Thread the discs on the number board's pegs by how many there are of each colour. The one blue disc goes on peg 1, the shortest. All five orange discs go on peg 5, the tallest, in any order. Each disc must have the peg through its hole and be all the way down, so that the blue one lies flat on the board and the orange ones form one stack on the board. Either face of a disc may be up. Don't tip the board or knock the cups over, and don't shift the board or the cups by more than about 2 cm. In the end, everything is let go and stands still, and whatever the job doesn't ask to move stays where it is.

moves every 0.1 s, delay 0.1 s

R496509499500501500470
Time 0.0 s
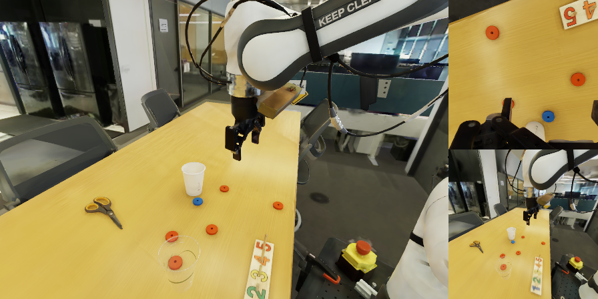C526 R520563382510598517440519422084e607474300

R491519497499502500470
R483535494498508502473
R477548492496513503483
R472559490495517504493
R469564489494519505500
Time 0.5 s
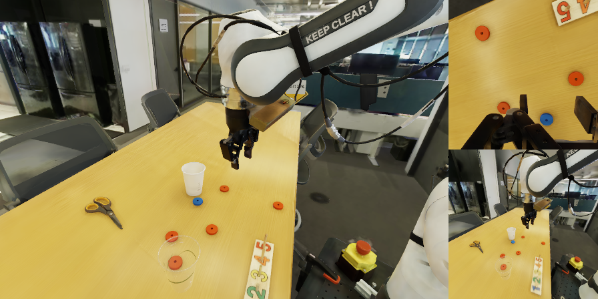C526 R515574380510599514434517427053e601473304

R467566489494521505500
R467566489493522505500
R468565490494522506500
R468564490494522506500
R473560492495520506500
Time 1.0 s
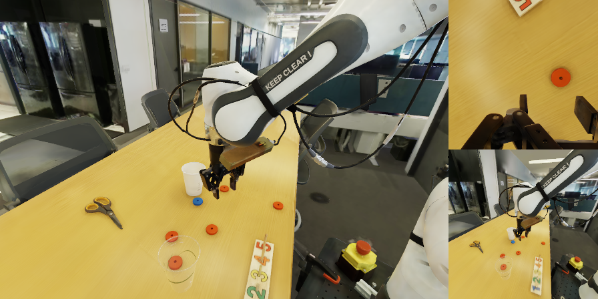C526 R504599377505600505417507445053e588474316

R477557492495519506500
R484549495496515504500
R489542496497512503500
R493531497498508502500
R495522498499506502500
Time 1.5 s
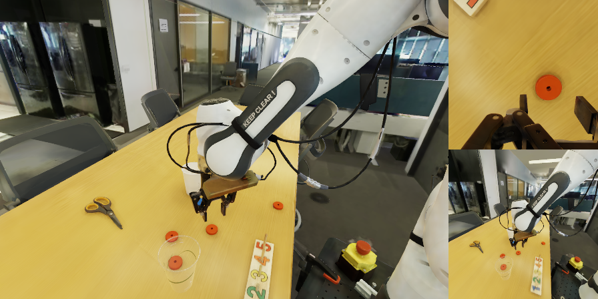C526 R498617375501600500409501458053e577478326

R497512500500504501500
R498504500500503501500
hold
hold
hold
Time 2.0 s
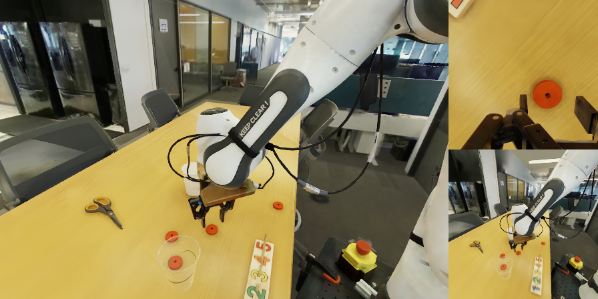C526 R498621374501600500408500460053e575479329

hold
hold
hold
hold
hold
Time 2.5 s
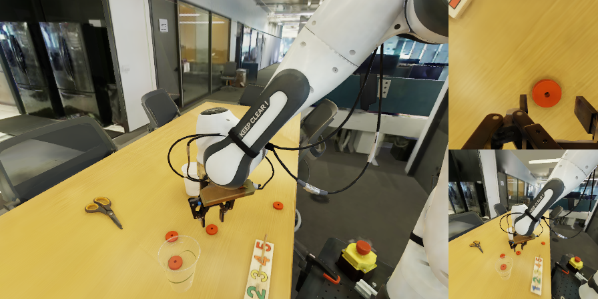C526 R497621375500600500408500461053e574479329

hold
R500505500
R499510500
R499514500
R500517499
R500518499
R501517500
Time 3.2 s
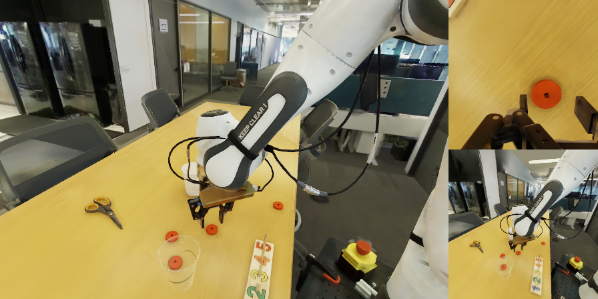C526 R497623375499600500407499462053e573480330

R501516501
R501516501
R501514502
R502511502
R502509502
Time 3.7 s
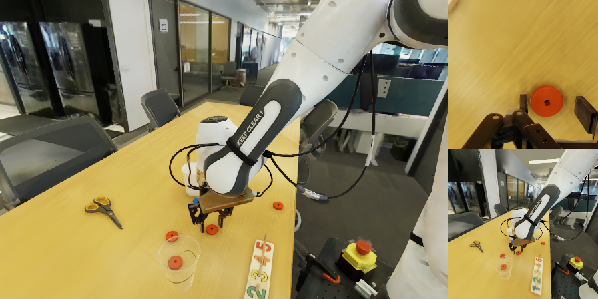C526 R496626374499600499407499462053e571481332

R502506503
R502506503
R502505503
R502505503
R501504502
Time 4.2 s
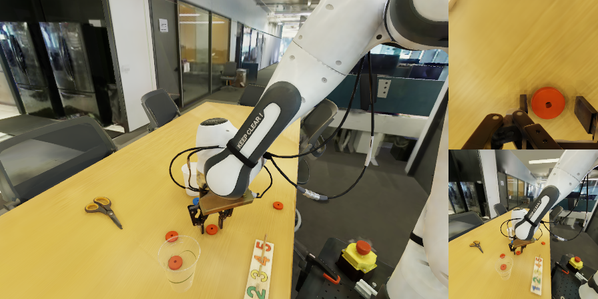C526 R497627374500600500408500462053e571481332

R500502501
hold
hold
hold
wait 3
R499499500500500500460
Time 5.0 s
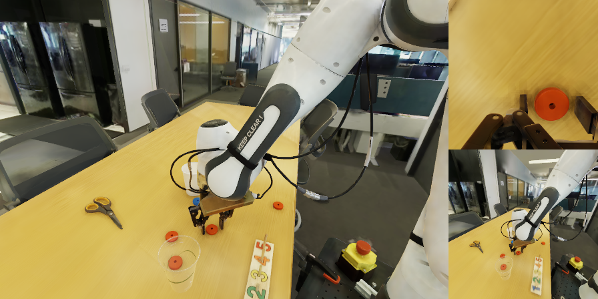C526 R497628375500600500408500462053e570482333

R500499500500500500460
R500499500500500500460
R500500500500500500460
R502490499500500500462
R502481499500500500462
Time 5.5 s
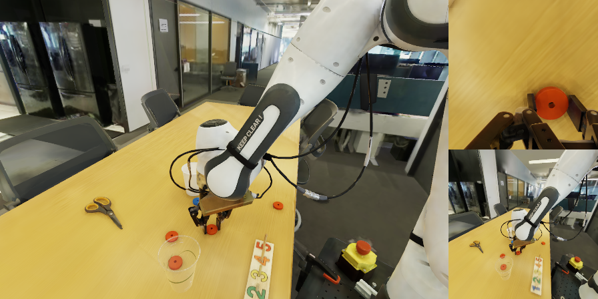C526 R497628375500600500408500461037e571481332

R512467495500500500462
R522455490
R541451480
R557452471
R570456465
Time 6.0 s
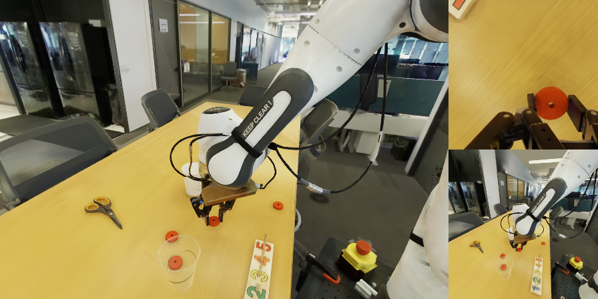C526 R501617374500600501407500463037e580477324

R577460463
R577464465
R575467466
R566478469
R558488471499498502490
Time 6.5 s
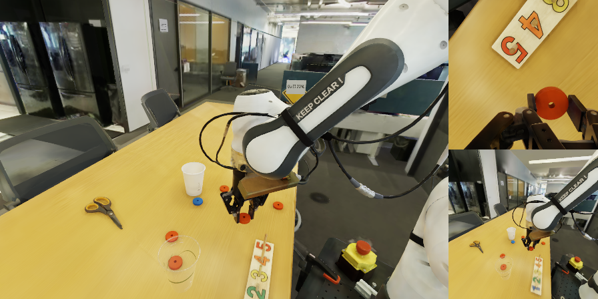C526 R524605364502600501407502463037e600473305

R543504476499498502490
R530516481499498502490
R518519486498498502490
R509519491498498502490
R504513495498498502490
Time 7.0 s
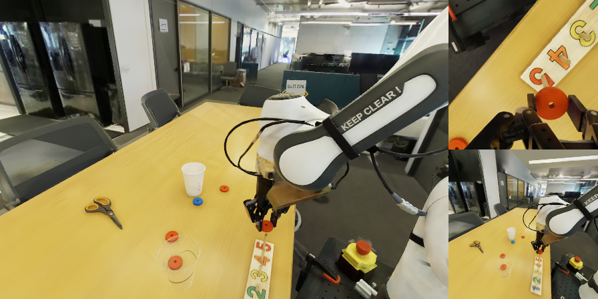C526 R535608358502600501407502463037e610474296

R501509497498498502490
R500506497498498502490
R501504497499498502490
R501504497499498502490
R501504497499498502490
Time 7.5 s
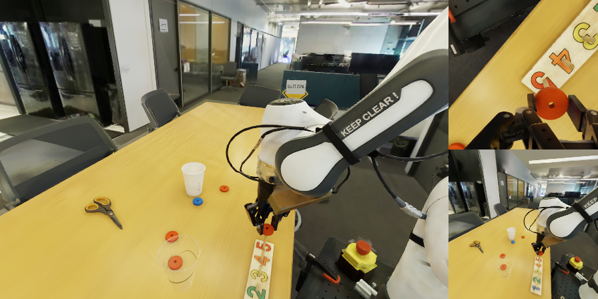C526 R535609358501600501407502463037e609474297

R501503497
R501502499
hold
hold
hold
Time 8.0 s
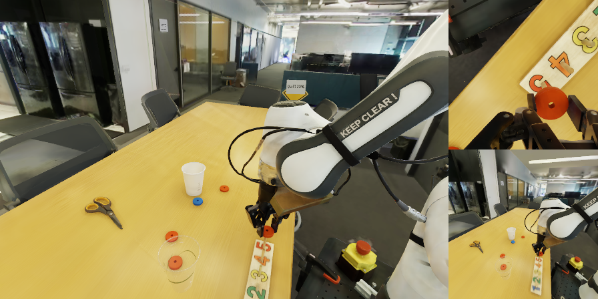C526 R535610357500600500408500462037e609474297

hold
R501502501
R501504501
R501505501
R500504501
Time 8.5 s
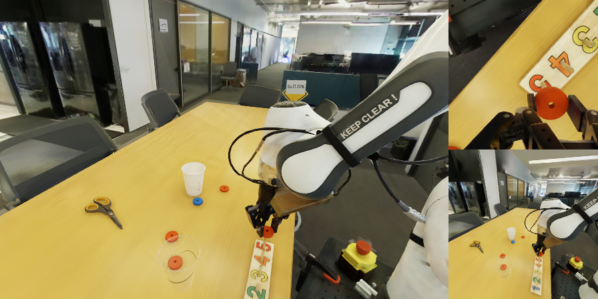C526 R535611357500600500408500461037e609474297

R500504501
R500504501
R500503501
R500503501
R500503501
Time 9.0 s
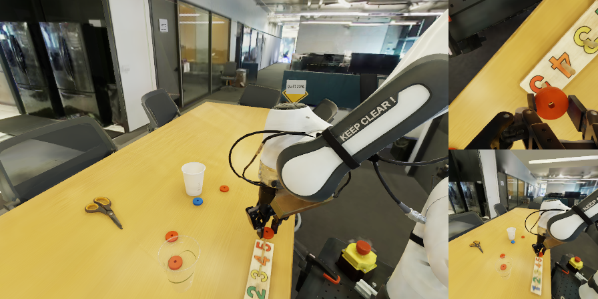C526 R535612357500600501408500461037e608474298

R500503501
R500502501
R500502501
hold
hold
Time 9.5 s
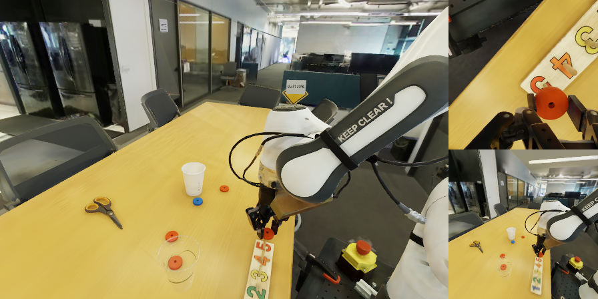C526 R536612357500600500408500462037e608474298

hold
R499500501
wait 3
R499500500
R499501500
hold
R499502500
R499502500
hold
hold
